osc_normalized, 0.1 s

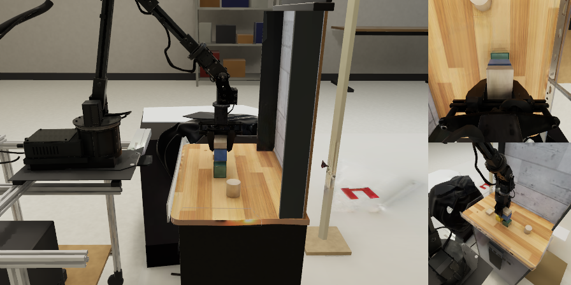R 273 2 65, 0 -1 -100, -100 9 0, 29. Camera 198 -774 359, 7 94 -35, 100 -8 0

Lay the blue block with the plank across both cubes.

[0.011, 0.000, 0.003, 0.000, 0.000, 0.000, 0.29]
